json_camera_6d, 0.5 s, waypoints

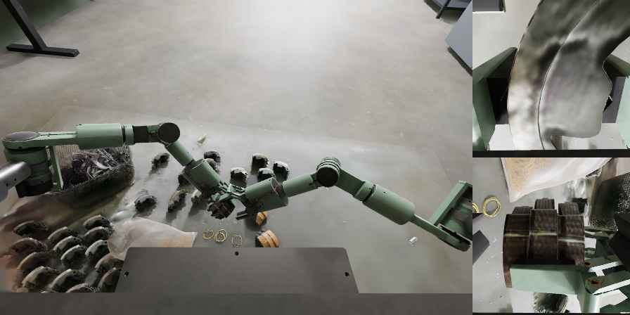R -25 168 744, -78 37 51, -58 -72 -38, 75. L -31 166 801, 58 72 38, -78 35 52, 35. Base. Camera 928, 0 -64 -77
{"right": {"position": [-0.025, 0.168, 0.744], "rotation": [-0.227, 0.591, -0.774, -0.583, -0.719, -0.378], "gripper": 0.075}, "left": {"position": [-0.031, 0.166, 0.801], "rotation": [-0.235, 0.599, -0.766, -0.781, 0.353, 0.516], "gripper": 0.035}, "base": [0.000, 0.000, 0.000]}

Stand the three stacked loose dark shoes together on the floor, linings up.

{"right": {"position": [-0.059, 0.187, 0.773], "rotation": [-0.232, 0.592, -0.771, -0.582, -0.720, -0.378], "gripper": 0.075}, "left": {"position": [-0.031, 0.166, 0.802], "rotation": [-0.236, 0.599, -0.765, -0.780, 0.353, 0.517], "gripper": 0.020}, "base": [0.000, 0.000, 0.000]}
